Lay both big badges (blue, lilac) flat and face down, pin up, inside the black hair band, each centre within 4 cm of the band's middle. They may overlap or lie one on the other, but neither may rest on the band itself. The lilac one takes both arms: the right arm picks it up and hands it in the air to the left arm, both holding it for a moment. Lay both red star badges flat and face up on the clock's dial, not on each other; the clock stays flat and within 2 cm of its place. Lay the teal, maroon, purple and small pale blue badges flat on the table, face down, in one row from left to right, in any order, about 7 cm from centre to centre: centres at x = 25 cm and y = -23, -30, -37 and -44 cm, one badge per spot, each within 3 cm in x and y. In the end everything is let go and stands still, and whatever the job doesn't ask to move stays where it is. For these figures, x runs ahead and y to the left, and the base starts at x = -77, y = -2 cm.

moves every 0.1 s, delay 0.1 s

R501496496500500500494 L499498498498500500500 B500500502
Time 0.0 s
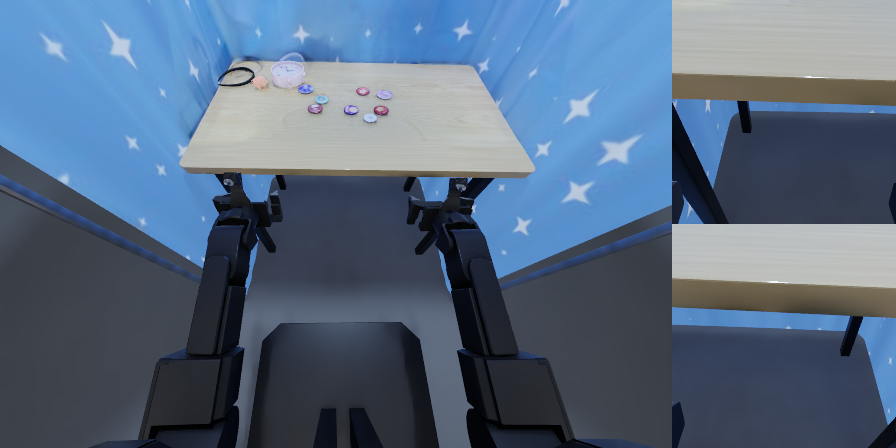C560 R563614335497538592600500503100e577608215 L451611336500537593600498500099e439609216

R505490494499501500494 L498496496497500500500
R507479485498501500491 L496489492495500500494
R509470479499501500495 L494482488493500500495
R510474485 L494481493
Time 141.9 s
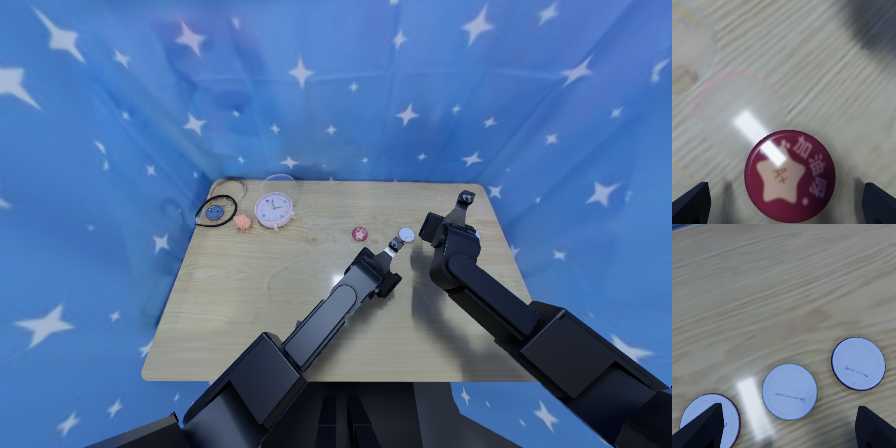C560 R578632323529571565591500459062e610598240 L538650299540582542572500430073e458613229

L505508503
L501509501
L501508499
L501506499
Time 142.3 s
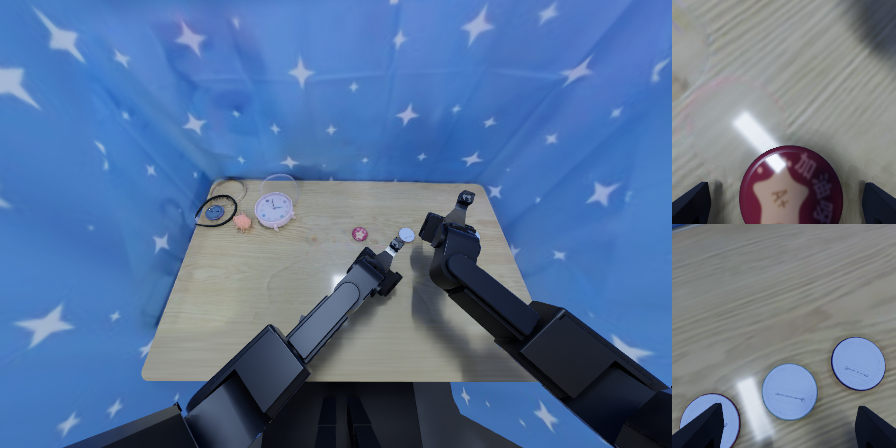C560 R578632323529571565591500459062e610598240 L539654301540582542572501430073e458613233

L502502499
L502501500e497498508
L502500500e496498509
hold
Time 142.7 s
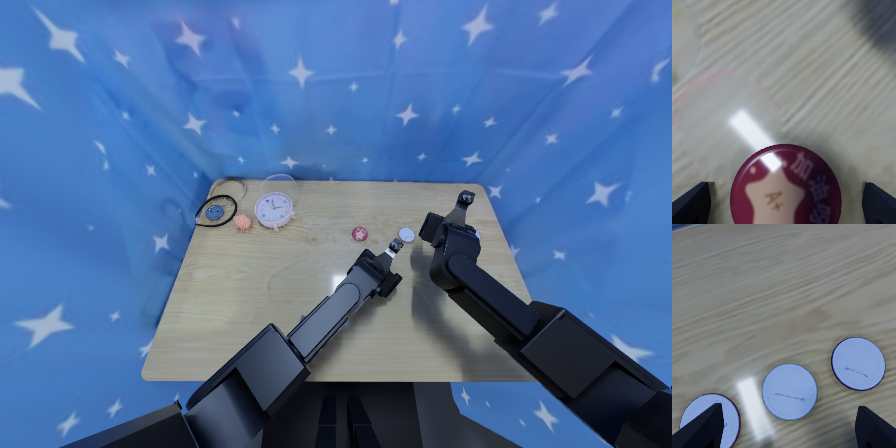C560 R578632323529571565591500459062e610598240 L539655300540582541572500430073e458613233

L499501499500500500460
L501500498499500500460
L501500498499500500460
L501500499500500500460
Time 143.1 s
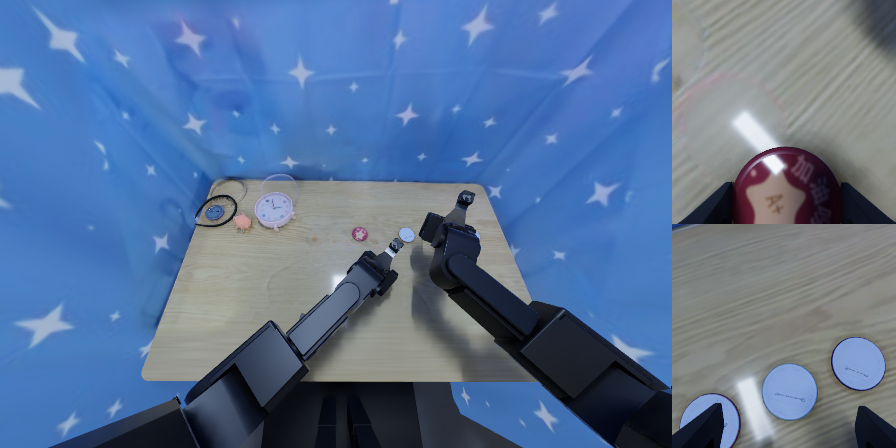C560 R578632323529571565591500459062e610598240 L539655301540582542572500430050e457612235

L501500499500500500460
L501500499499500500460
L501497499
L500494499
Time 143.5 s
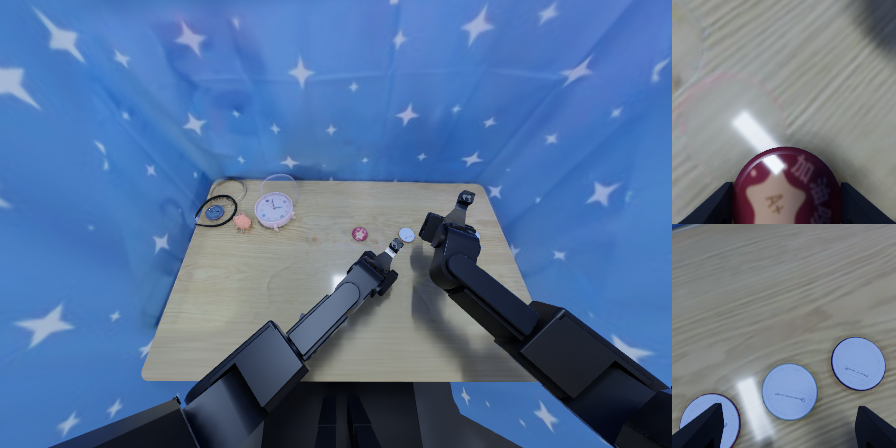C560 R578632323529571565591500459062e610598240 L539655301540582541572500430050e457612235

L496488502
L494482505501498499490
L483476513502496499490
L474474519502494499490e482497505
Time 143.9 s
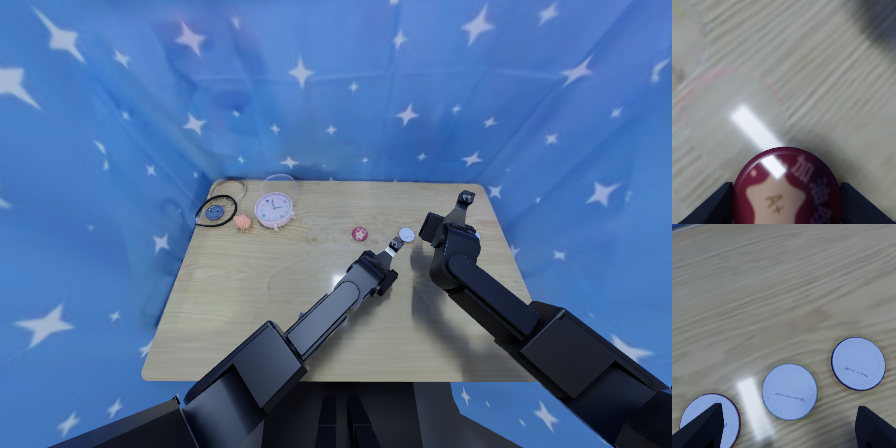C560 R578632323529571565591500459062e610598240 L538653300539583540572500431050e456612235

L479480517502495498490
L478483520503495499490
L475484521502494499490
L468482525503493499490
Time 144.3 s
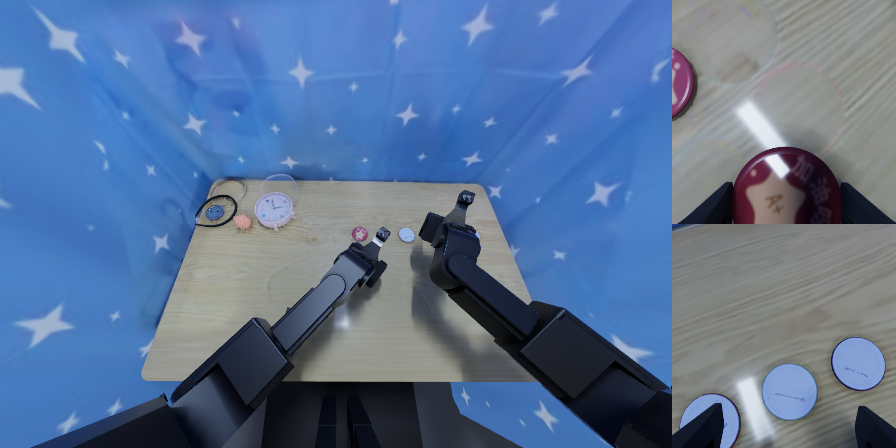C560 R578632323529571565591500459062e610598240 L528648306536583542577499436050e450612236

L464483528503492500490
L466483527503492499490
L468482526503492499490
L477486519503495499490
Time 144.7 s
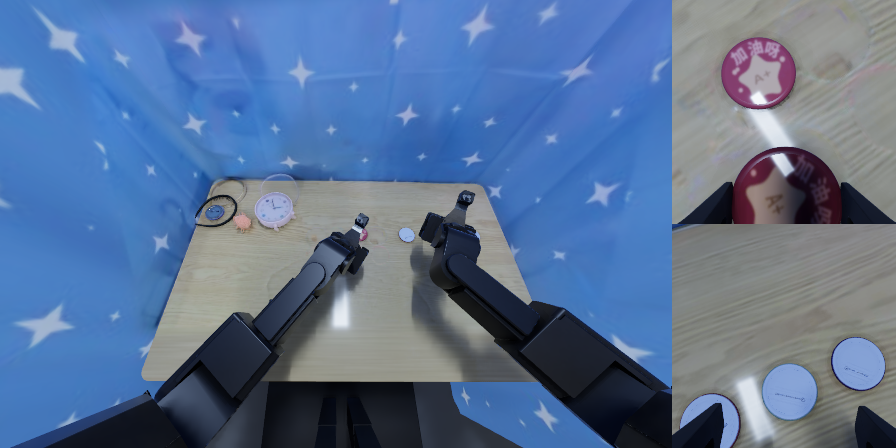C560 R578632323529571565591500459062e610598240 L517646313532583545582500443050e445611237

L477486519503495499490
L473485521502494499490
L466483526502492499490
L474484521503494500490
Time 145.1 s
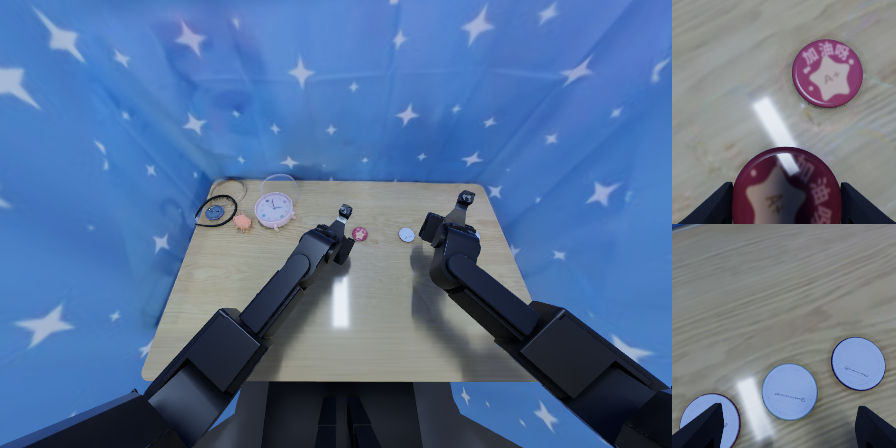C560 R578632323529571565591500459062e610598240 L507644318528583547586499450050e441610237

L477485519503495500490
L475485519502495499490
L466484525503493500490
L473485521503494500490
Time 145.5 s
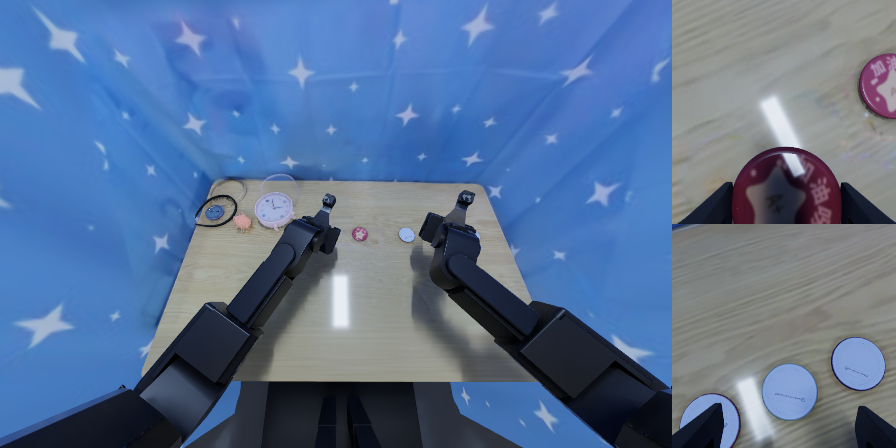C560 R578632323529571565591500459062e610598240 L497642324525583549590499456050e437608239

L477486518502495499490
L474487519502494499490
L463485525502492501490e492495505
L473487519502494501490e495497504
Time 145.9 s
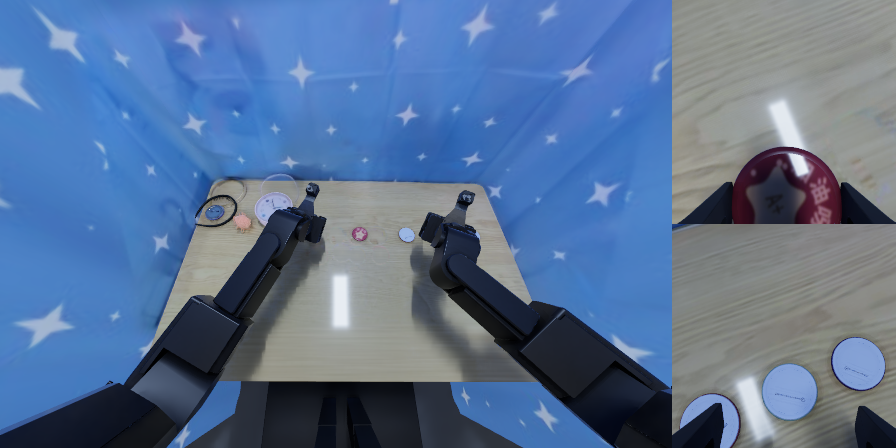C560 R578631323529571565591500459062e610598240 L488639330521583552593499463050e434607241

L476490518502494500490
L473492518501494500490
L463490524501492501490
L471489519502494501490
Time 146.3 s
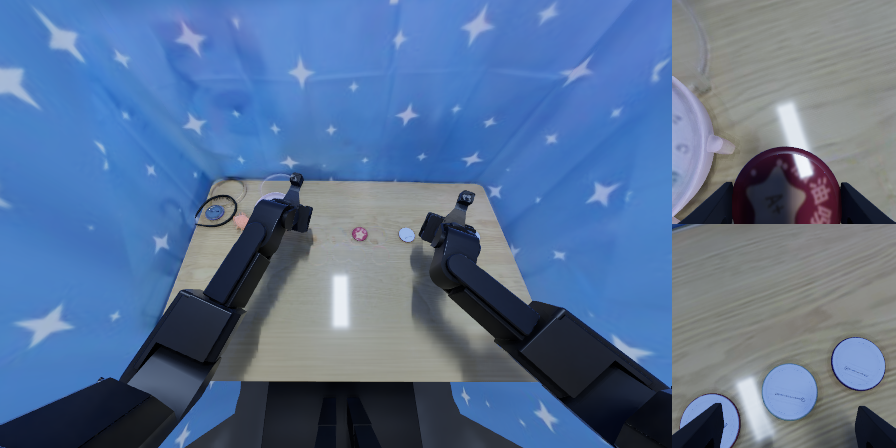C560 R578631323529571565591500459062e610598240 L478636336517583554596499471050e432606242

L475491517501495500490
L476494516500495500490
L470493520501494501490
L478492516502496500490
